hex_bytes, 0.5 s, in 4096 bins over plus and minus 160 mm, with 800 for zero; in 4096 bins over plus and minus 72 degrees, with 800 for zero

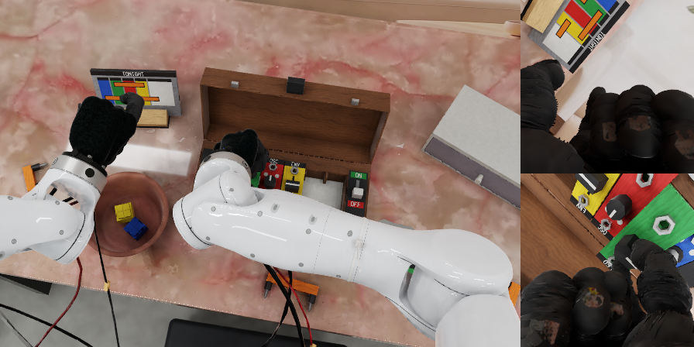R -29 850 359, -1 100 0, -16 0 -99, 16, tips 17 -131 195, 10 -161 195, 8 -122 129, 21 -120 123, 31 -118 111. L -245 771 424, 11 84 53, 17 -55 82, 42, tips -14 116 191, -13 173 194, -1 122 126, 9 123 120, 18 125 101. Camera 957, 0 93 38, 100 0 0

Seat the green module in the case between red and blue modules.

7FE8068B87FE800801EC0800800800800800800800800800800800800800800800800800800800800800922800800800800800800800800800800800800800800800
